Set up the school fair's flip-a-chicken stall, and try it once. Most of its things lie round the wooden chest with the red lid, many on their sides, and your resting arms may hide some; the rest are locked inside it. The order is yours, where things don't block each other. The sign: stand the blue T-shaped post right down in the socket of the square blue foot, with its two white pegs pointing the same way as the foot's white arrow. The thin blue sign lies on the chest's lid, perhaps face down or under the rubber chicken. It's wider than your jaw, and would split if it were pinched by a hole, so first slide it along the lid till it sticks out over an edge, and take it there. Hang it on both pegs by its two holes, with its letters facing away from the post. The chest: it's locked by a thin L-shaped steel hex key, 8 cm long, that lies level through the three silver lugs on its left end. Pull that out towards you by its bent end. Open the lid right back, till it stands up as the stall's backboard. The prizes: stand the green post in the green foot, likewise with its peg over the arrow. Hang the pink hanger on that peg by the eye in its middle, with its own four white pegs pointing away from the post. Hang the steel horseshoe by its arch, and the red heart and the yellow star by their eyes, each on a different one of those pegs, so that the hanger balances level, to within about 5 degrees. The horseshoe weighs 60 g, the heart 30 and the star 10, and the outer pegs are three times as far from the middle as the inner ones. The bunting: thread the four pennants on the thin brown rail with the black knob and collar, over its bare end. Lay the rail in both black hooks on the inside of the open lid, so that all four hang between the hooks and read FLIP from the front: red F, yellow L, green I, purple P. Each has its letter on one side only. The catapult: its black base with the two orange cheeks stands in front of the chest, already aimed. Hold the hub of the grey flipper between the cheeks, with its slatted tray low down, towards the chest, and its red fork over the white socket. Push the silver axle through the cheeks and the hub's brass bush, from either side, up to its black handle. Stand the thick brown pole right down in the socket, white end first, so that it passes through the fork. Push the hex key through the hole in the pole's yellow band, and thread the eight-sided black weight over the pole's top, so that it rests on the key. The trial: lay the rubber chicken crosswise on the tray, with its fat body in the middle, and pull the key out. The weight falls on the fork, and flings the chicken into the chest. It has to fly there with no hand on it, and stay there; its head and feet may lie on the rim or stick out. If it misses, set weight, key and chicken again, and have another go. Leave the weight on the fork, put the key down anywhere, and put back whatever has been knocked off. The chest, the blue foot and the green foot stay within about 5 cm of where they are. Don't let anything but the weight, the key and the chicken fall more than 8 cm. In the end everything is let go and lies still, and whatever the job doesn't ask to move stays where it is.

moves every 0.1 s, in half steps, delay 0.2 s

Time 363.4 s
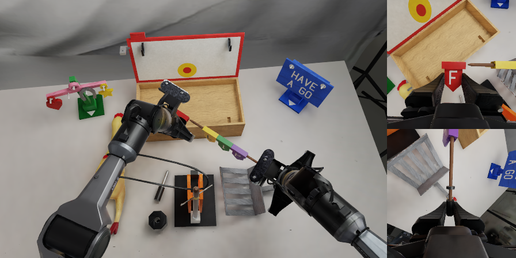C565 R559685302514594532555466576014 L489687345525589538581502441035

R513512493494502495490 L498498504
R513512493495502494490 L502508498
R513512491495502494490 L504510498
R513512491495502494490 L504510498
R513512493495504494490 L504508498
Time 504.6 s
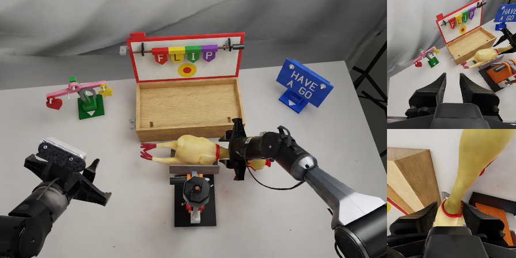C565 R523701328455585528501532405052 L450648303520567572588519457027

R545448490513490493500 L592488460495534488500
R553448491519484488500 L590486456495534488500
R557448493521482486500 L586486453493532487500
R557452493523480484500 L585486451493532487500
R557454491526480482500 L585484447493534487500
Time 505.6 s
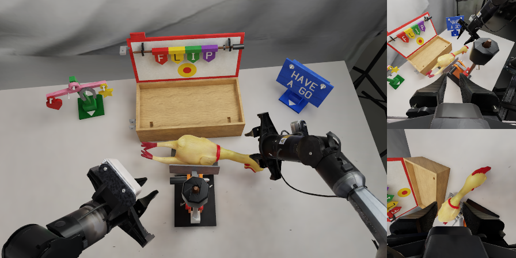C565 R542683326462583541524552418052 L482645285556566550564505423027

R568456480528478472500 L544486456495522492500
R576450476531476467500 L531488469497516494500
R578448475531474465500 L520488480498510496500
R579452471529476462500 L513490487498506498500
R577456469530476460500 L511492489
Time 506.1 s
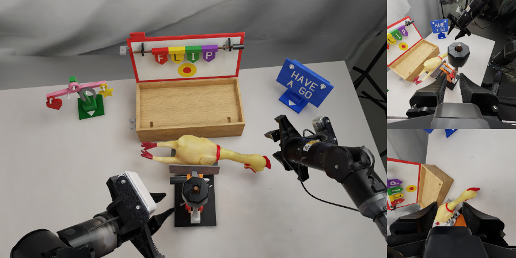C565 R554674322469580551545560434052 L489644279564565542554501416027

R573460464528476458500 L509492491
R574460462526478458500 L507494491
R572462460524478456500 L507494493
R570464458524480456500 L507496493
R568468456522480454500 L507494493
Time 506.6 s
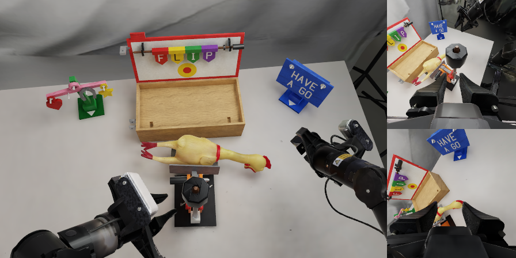C565 R569666316480576562569556453052 L489643279564564542554501416027

R568470456520482454500 L507494493
R566472454518484451500 L507496493
R564474451516484451500 L507496493
R561476449514486449500 L507496493
R554478453512486453500 L507496493
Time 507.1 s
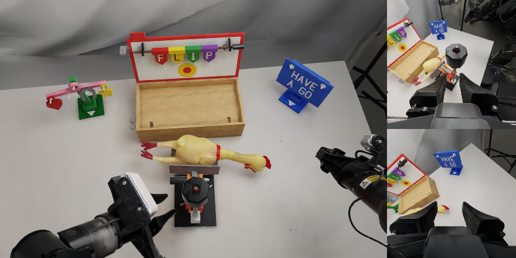C565 R582660307494570571588538470052 L489643279564564542554501416027

R541484463509490465500 L507496493
R535488469507492468500 L505496492
R530490473506494472500 L505496494
R528490472506496474500 L504498496
R524490476504496476500 L504498498
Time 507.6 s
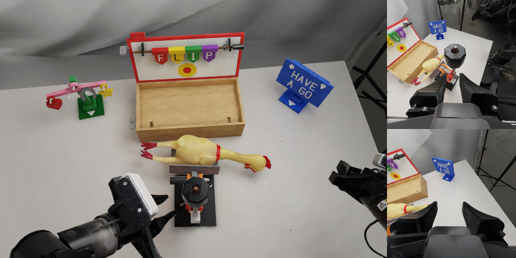C565 R589658300505566575596517478052 L490643278565565541553501415027

R522490480504496480500
R520492482504496482500
R518494481503498484500
R516494483503498484500
R513494485503498486500
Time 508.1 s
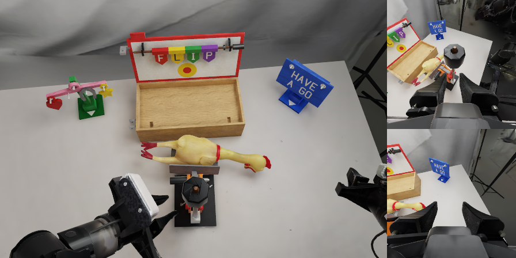C565 R593657296511563577598506481052 L490643278565564541553501415027

R511494489501498488500
R509494493501500492500
R507494493
R506494495
R504494496
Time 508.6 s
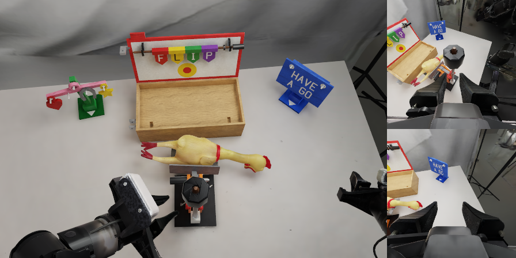C565 R594657295513563577598501482052 L490642278565564540553500415027

R502492496
R502492496
R504492496
R504492496
R502492496
R502492496
R502492496
R502492496
R502492496 L508516505
R502492496 L515528509500498500500
R502492496 L515528511
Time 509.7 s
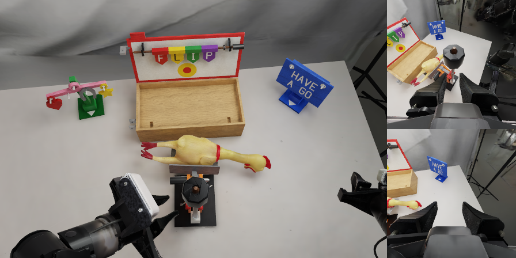C565 R595657295513563576598501482052 L490643278565564540552500415027

R502492496 L515530513
R504492496 L511530513
R504492496 L511530513502496502500
R502492496 L505522510
R502492496 L503520510
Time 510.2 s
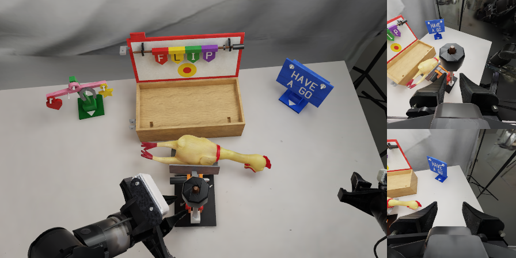C565 R595657295514563576598501482052 L494648279566564539553498415027

R502492496 L501520510
R502492496 L503520510
R502492496 L503520510
R502492496 L503522510
R502494498 L501520510
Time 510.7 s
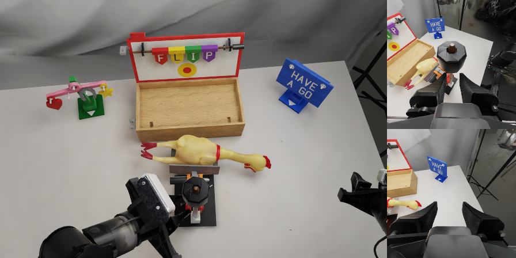C565 R595657295514563577598501482052 L496650280566564540553498415027

R500494498 L497514508
R500494498 L495508506
R500494498 L495508506
R502494498 L495508506
R502494498 L496508504
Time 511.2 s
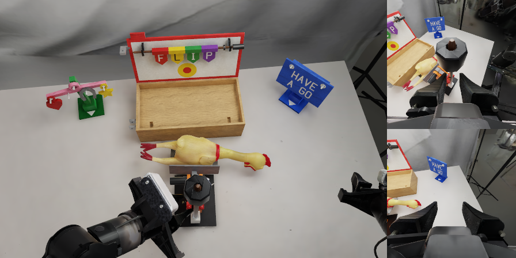C565 R595657295514563577598501482052 L497652280565564540554498416027

R502494498 L496508504
R500494498 L496508504
R500494498 L495506506
R502494498 L495506506
R502494498 L496506504
R502494498 L496506504
R500494498 L496504504
R500494498 L496504504
R500494498 L496504504
R502494498 L496504504
R502494498 L496504504
R502496498 L496504504
R502496498 L496504504
R502496498
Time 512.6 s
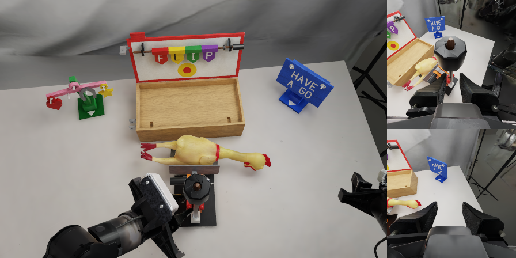C565 R595657295514563577598501482052 L496653281565564540554499416027

R500496500
hold
hold
R502496498
R502496498
L500498500500500500474
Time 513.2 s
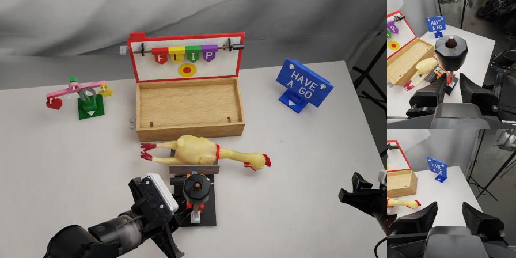C565 R595656294514562577598500482052 L496653281565565541554499416027

L500498500500500500474
L500500500500500500488
hold
hold
hold
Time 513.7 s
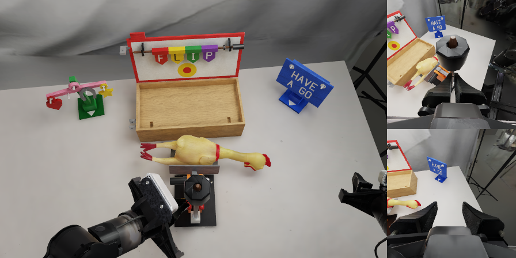C565 R595656294514562577598500482052 L496653281564565541554500416006

L481498488
L464498477
L443500461
L440500453
L449500457
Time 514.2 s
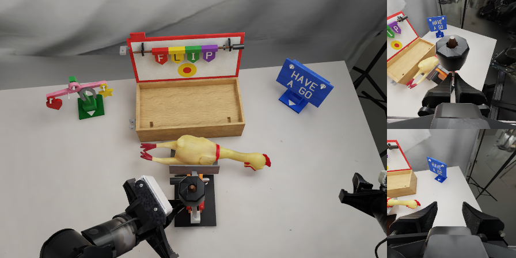C565 R595656294514562577598500482052 L492653279564564542554501416005

L455500464
L463500465
L467500467
L470500471
L482486480
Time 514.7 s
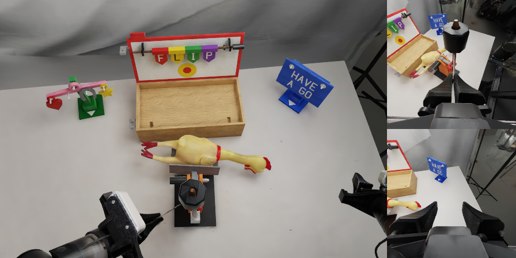C565 R595656294514562577598500482052 L481655272563567540554500416002

L493478487505500492500
L495490484
L493494483
L492498481
L490498481
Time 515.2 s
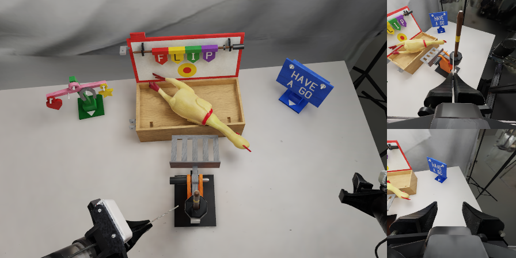C565 R595656294514562577598500482052 L478653271563565543555501416002

L494498481
L499496484
L503496486
L505498490
L505498490
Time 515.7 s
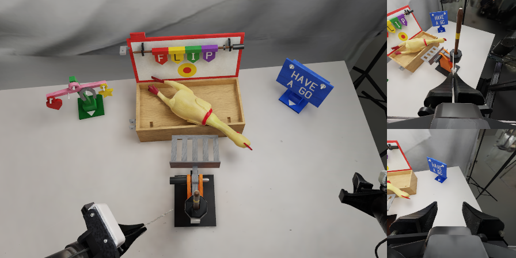C565 R595656294514562577598500482052 L476653269563565543555501416002

L505498490
L505496490
L505496490
L505496490
L507496491
L507496491
L507496491
L505496492
L505496492
L497510512494492497499
L491522529492484499499
L482536549490474501499
L474546564490468503499
L475544558490470503499
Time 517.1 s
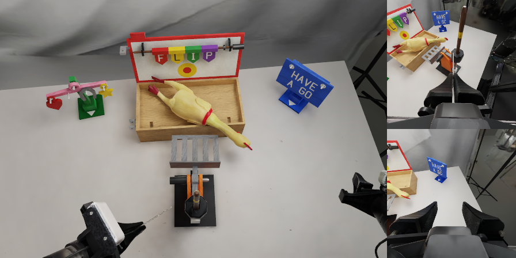C565 R595656294514562577598500482052 L474655272561565546560500420002

L471546558492468503499
L469548560494468503499
L469548558494468503499
L467550557496468504499
L463554557498468504499
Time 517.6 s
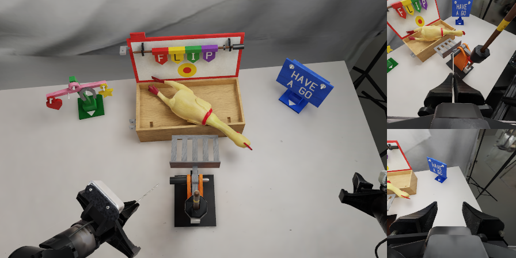C565 R595656294514562577598500482052 L468666285547570554576499435002

L463552555498468504499
L461554553500470504499
L461556553502468504499
L459560553502470504499
L459562553506470503499
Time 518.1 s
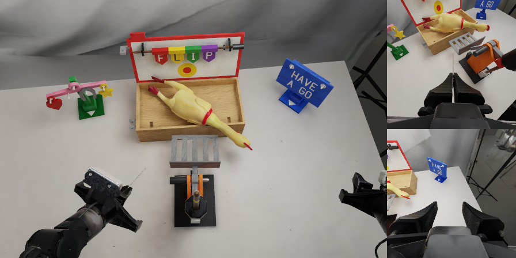C565 R595656294514562577598500482052 L461678296532573561588501452002

L461562551508472503499
L462562549508472503499
L464564545510472501499
L464568539514474501499
L465570535516476499499
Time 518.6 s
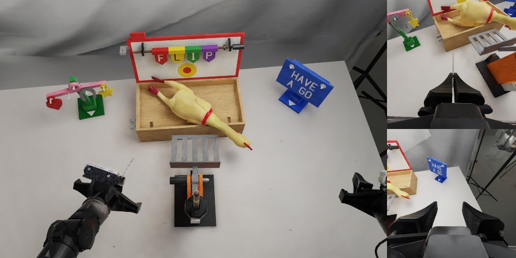C565 R595656294514562577598500482052 L453692306517571568595506470002

L474572528519480494499
L484574519521482488499
L495558512519490488499
L510546503516496483499
L518536498514498479499
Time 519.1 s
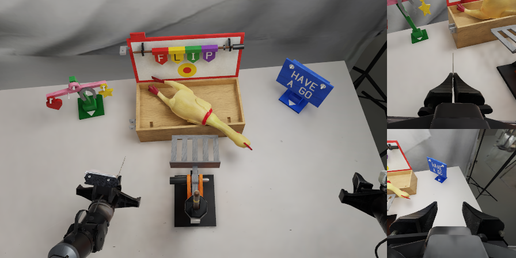C565 R595656294514562577598500482052 L448709310509563577598506484002

L523532492510500477499
L519524492508502481499
L512520495505502486499
L506518497503500492499
L502518498
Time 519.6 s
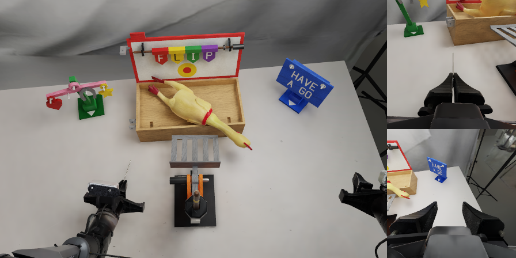C565 R595656294514562577598500482052 L451715309516557581598497483002

L502518498
L502518498
L500518498
L498518498
L498512498
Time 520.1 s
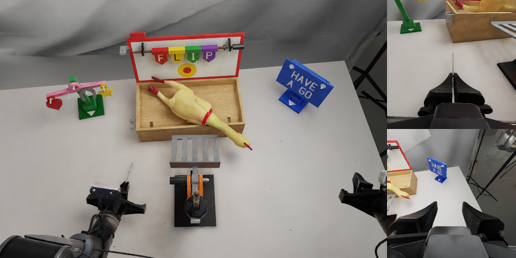C565 R595656294514562577598500482052 L451719309517556581598496483002

L500506498
hold
hold
hold
L498502498500498498520
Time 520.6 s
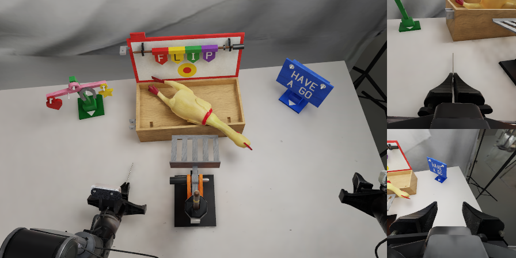C565 R595656294514562577598500482052 L451720309517556581598496483002

L498502498500498498520
L498500498500498498513
hold
hold
hold
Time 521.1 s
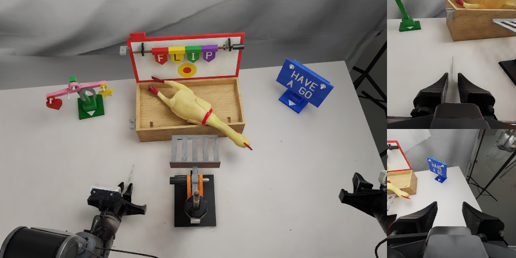C565 R595656294514562577598500482052 L451721309517555582598495483021

hold
L497484490
L496468482
L492454471
L493450467
L493458469
L492466473
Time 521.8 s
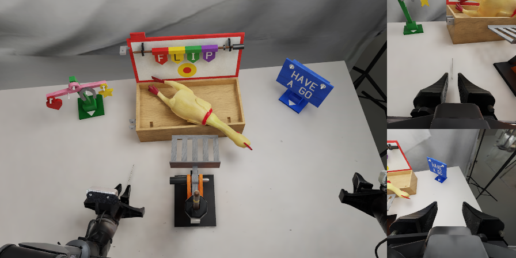C565 R595656294514562577598500482052 L450714305517554582598495483021

L495482484
L497494492
hold
hold
hold
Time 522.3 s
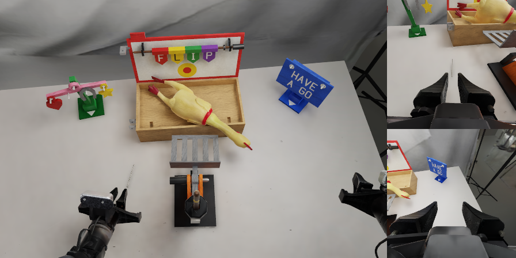C565 R595656294514562577598500482052 L450710302517555582599494484021

hold
hold
hold
hold
hold
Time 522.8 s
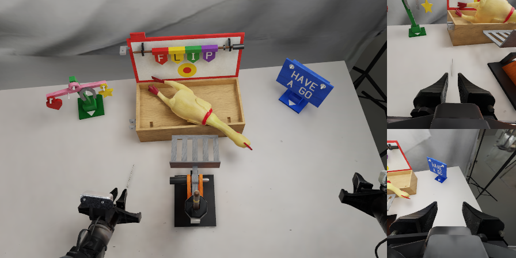C565 R595656294514562577598500482052 L450710302517555582599494484021

hold
hold
hold
hold
hold
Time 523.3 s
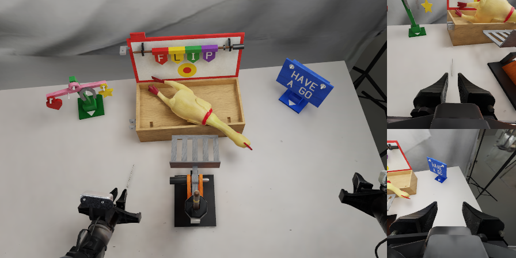C565 R595656294514562577598500482052 L450710302517555582599494484021

done
